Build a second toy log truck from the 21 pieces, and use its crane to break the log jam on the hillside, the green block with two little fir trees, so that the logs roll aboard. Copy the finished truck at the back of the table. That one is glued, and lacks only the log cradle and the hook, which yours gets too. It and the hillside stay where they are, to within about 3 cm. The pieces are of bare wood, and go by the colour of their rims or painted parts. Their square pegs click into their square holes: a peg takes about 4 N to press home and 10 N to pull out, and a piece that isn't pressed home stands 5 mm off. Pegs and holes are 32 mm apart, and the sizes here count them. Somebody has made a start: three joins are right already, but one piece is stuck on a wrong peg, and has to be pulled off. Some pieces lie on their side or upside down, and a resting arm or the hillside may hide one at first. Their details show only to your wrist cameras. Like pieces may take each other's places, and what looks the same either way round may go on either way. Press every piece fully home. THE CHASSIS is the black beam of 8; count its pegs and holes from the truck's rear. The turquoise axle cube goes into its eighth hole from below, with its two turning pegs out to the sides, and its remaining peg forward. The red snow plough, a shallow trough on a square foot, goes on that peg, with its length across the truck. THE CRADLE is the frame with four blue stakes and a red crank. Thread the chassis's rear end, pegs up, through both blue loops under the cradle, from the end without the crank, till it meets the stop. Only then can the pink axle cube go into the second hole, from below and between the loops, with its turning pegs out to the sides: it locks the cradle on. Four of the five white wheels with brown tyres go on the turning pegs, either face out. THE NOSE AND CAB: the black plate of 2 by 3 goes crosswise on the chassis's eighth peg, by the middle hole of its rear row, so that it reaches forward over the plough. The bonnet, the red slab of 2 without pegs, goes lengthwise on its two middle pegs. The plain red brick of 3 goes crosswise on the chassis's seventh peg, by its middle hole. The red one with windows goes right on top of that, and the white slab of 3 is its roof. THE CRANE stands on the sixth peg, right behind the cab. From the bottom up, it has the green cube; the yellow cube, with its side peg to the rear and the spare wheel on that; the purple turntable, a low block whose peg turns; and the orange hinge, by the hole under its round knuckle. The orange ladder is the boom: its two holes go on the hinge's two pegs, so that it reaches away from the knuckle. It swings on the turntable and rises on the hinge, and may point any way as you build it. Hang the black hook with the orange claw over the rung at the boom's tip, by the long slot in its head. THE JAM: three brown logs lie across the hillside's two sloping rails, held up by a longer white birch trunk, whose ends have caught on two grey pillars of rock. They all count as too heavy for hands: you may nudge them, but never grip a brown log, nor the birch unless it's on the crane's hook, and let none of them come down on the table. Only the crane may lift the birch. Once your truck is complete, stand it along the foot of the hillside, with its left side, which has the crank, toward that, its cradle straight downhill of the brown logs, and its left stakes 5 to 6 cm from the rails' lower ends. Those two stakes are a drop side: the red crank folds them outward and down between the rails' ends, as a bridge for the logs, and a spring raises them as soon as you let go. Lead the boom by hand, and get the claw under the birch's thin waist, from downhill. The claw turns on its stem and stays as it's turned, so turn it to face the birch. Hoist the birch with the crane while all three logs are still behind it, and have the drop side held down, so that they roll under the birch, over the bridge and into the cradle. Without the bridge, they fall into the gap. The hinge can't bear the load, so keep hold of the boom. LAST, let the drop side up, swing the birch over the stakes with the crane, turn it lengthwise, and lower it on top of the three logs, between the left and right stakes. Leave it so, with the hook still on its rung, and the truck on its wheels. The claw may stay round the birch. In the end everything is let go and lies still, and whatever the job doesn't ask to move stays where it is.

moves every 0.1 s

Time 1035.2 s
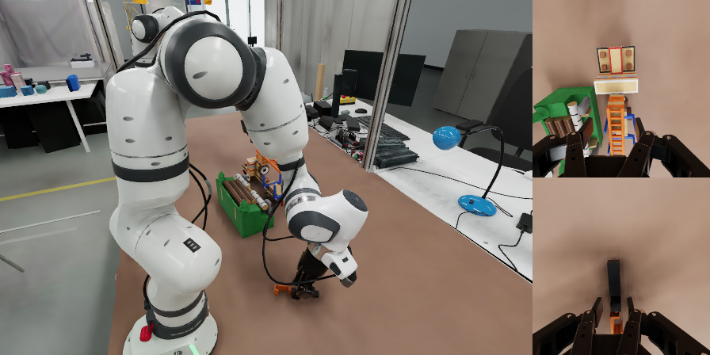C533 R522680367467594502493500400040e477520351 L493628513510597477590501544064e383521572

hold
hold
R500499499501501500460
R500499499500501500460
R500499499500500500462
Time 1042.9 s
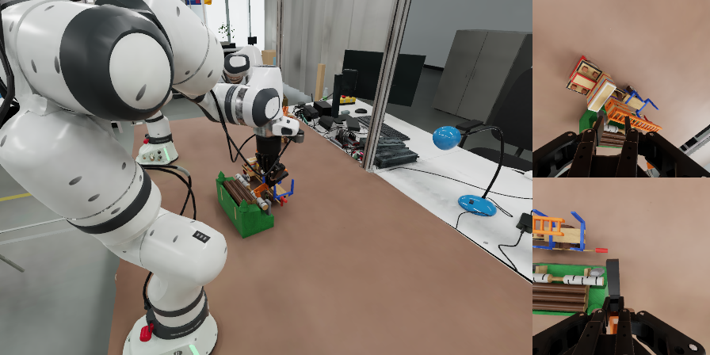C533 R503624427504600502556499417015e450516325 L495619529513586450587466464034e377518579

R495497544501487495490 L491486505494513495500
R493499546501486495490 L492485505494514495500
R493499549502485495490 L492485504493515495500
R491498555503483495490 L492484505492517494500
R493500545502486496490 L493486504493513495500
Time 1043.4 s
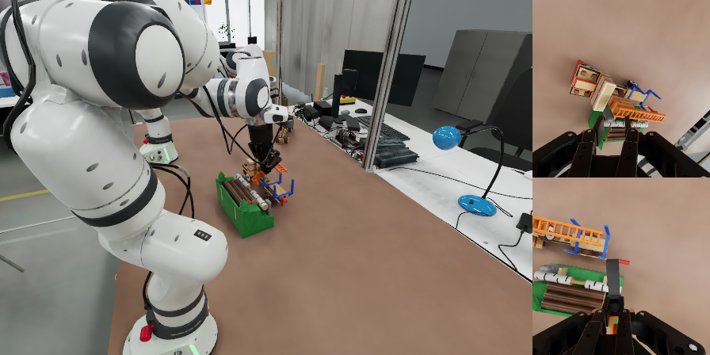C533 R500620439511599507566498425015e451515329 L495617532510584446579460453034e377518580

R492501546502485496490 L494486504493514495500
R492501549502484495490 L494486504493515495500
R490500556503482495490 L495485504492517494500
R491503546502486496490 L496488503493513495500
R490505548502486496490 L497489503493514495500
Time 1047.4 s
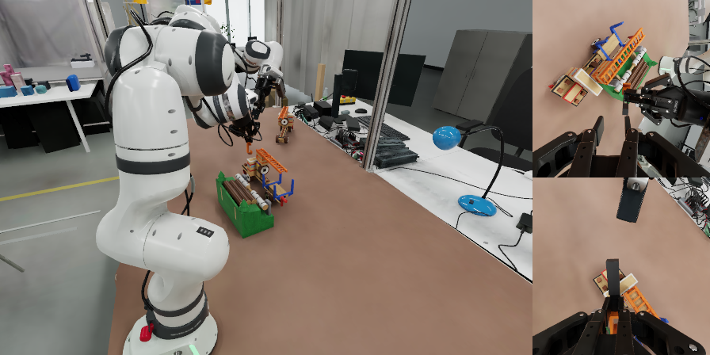C533 R482623508519588544598485487015e460524370 L488606531474571435483430430034e392524580

R499503503 L490492486496498500500
R499503503 L491491489496498500500
R499503502 L492491491496498499500
R499503502 L492490492496498499500
R499503502 L492490492496498499500
R499503502 L492490492496498499500
R499503502 L492491492496498499500
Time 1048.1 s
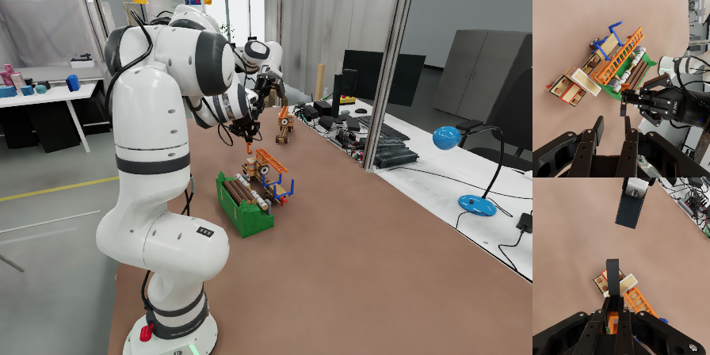C533 R482622508519588544598485487015e460524371 L487606530474572435483431430034e391523580

R499503502 L492491492496498500500
R499503502 L492491492496498500500
R500502502 L492491492496499500500
L492491492496499499500
L492491492496499499500
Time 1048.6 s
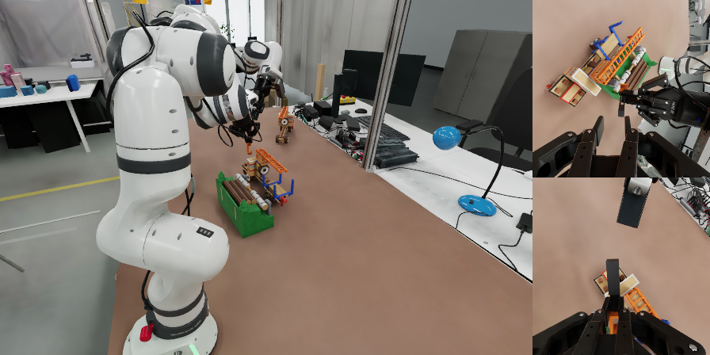C533 R482623509519588544598485488015e460524371 L487606530474572435483431430034e391523580

L493491492496499499500
L493491492496499499500
L491498487495499499500
L489505481495499499500
L487511476495499499500
L486513475495499498500
L488510478495499498500
L489507482495500498500
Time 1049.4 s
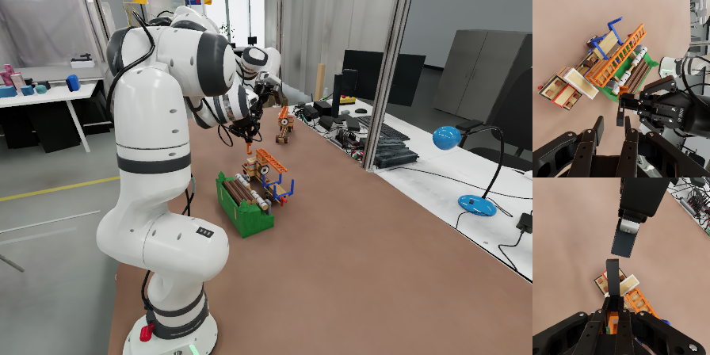C533 R482623509518588544598486488015e460524371 L485612524474571435484430430034e391523579

L490504485495500498500
L491502487495500497500
L492500488495500497500
L492500488495500498500
L492500488495500498500
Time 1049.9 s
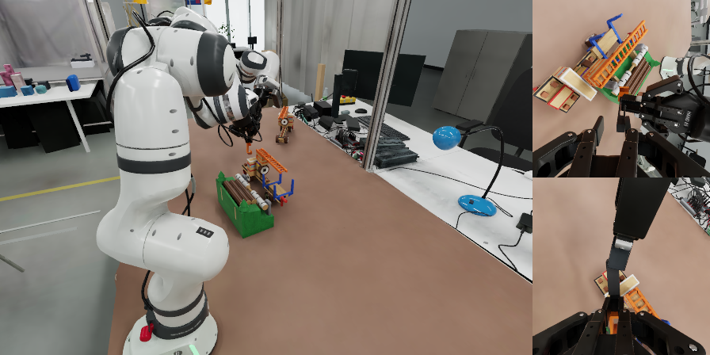C533 R482623509518588544598486488015e460524371 L484615522474571435484430430034e391523578

L493499488495500498500
L493499489495500498500
L493499489495500498500
L494498490495500498500
L495497491495500498500
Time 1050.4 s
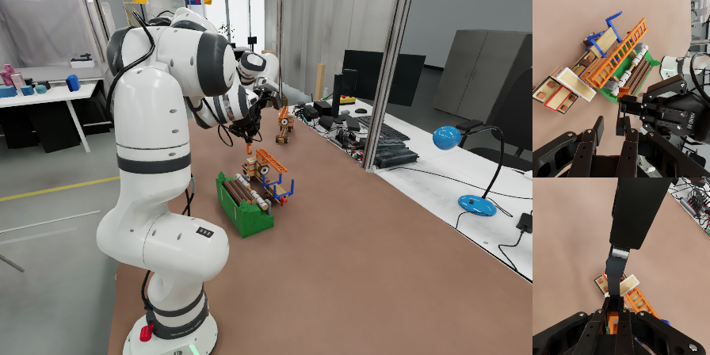C533 R482623509518588544598486488015e460524371 L483617520474571434483430431034e391523578

L495496492495500498500
L495495493495500498500
L496495493495500498500
L496495493495500498500
L496495493495500498500
L496495493495499498500
L496495493496499498500
L495495495497500498500
L495495496497500499500
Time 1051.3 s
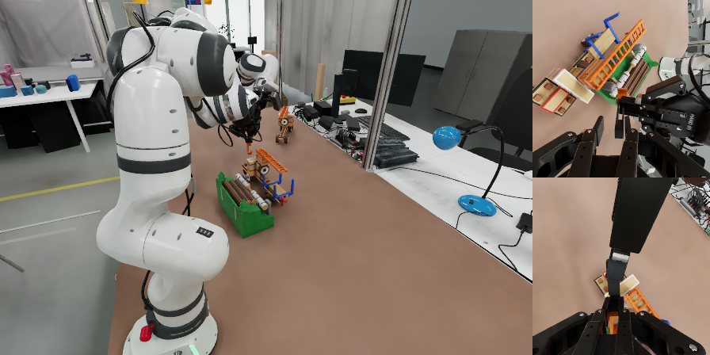C533 R482623509518588544598486488015e460524371 L483617519475570433483429432034e391523578

L495494497497500499500
L495494497497500499500
L495494497497500499500
L495494497497500499500
L495494497497500499500
L495495498
L496495499
L497497500
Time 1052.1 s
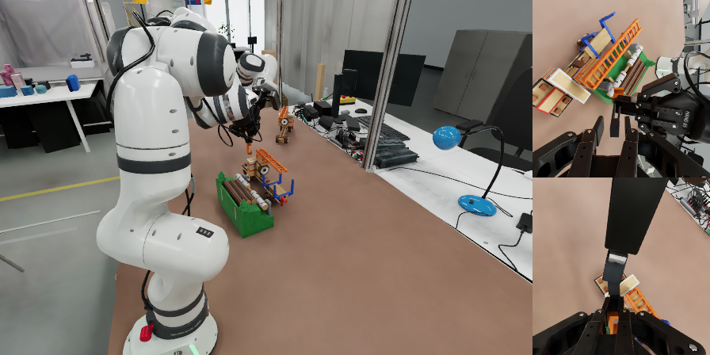C533 R482623509518588544598486488015e460524371 L482616518475569432482427433034e390523578

L499498501
hold
hold
L501500500500500500467
L501500500500500500467
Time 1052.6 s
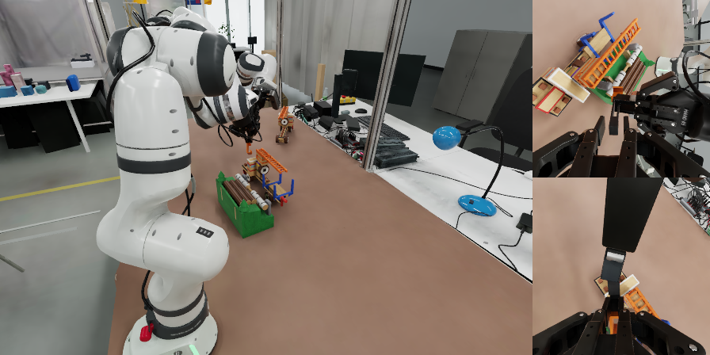C533 R482623509518588544598486488015e460524371 L482615518475568431482427434025e389523578

L501500500500500500470
L501500500500500500480
L501500501500500500488
L501500501500500500488
L501500501500500500488
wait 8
R500500499500500500533
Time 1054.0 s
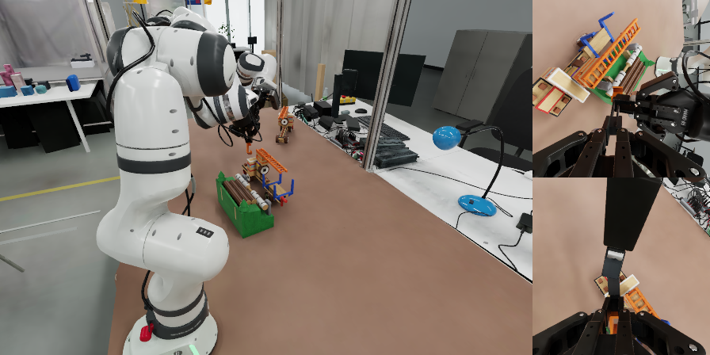C533 R482623509518588544598486488015e460524371 L482615518475568431482427434012e389523578

R500500499500500500533
R500500499500500500533
R500500499500500500524
R500500499500500500515 L499500497
R500500499500500500506 L499500497
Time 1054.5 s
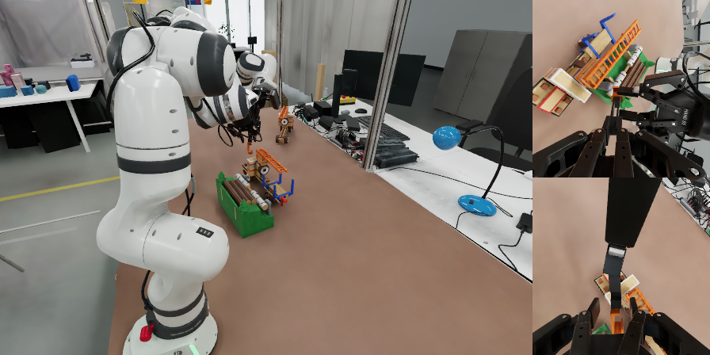C533 R482623509518588544598486488049e460524371 L482615519476568431482427434012e389523579

L499500497
L499500497
L499500497
L499500498
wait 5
R499497498
R498493496
R497487493
R496481490
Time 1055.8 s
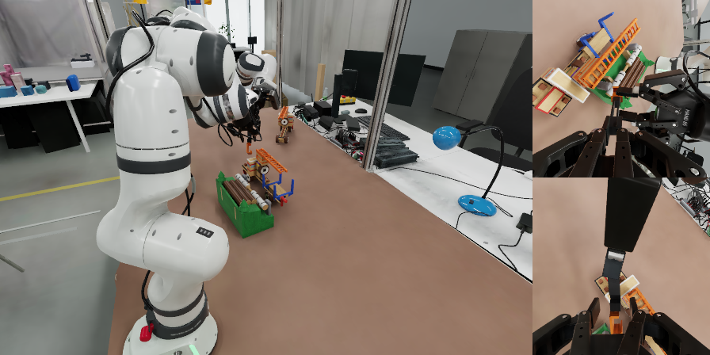C533 R482622509518588545598486488049e460523370 L482615518475568431482427434012e389523578

R494474484
R493469480
R494469477
R494470477
R496480481
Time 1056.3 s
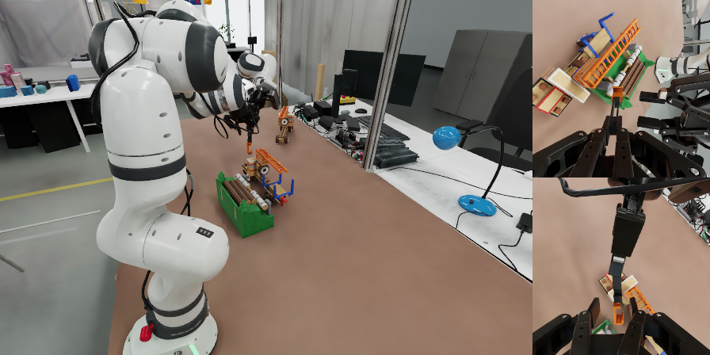C533 R480612505518587546598486488049e458521364 L482615519475568431482427434012e389523578

R498489485
R499496489
R500500492
R500500493
R500499494
